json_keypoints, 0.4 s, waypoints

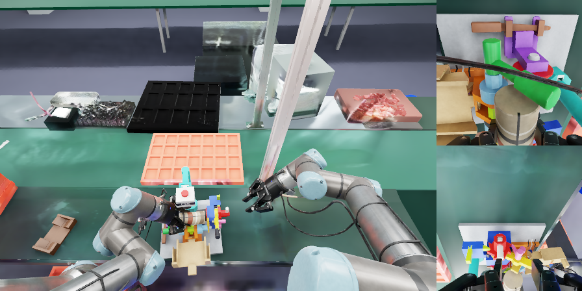R 388 -78 163, -20 68 -70, -97 -22 6, 41. L 337 154 126, 24 -46 -85, 97 16 19, 48. Camera -59 10 974, 68 4 -73, 5 -100 0
{"right": {"points": [411.9, -159.6, 247.1, 417.6, -71.2, 160.7, 358.5, -84.4, 164.6]}, "left": {"points": [307.8, 209.3, 228.3, 369.9, 159.0, 132.5, 303.6, 148.3, 119.5]}}

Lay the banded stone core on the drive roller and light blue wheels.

{"right": {"points": [412.1, -159.7, 247.2, 417.6, -71.3, 160.8, 358.9, -84.4, 164.6]}, "left": {"points": [312.6, 209.7, 224.1, 355.0, 156.2, 124.4, 328.0, 151.9, 119.1]}}
